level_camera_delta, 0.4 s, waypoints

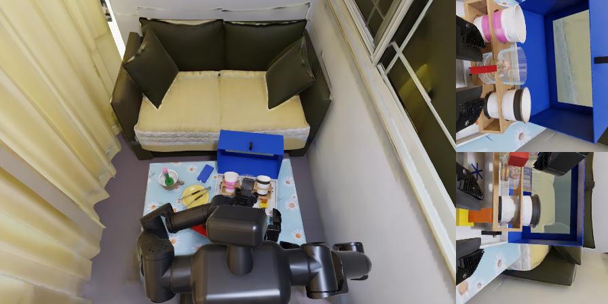R 210 1290 500, 9 25 96, 100 -1 -9, 37. L 100 1210 555, 17 71 68, 97 -1 -23, 33. Camera 1392, 1 84 55, 100 -1 0

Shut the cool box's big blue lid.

R565459479491492502501 L507430598505534499501
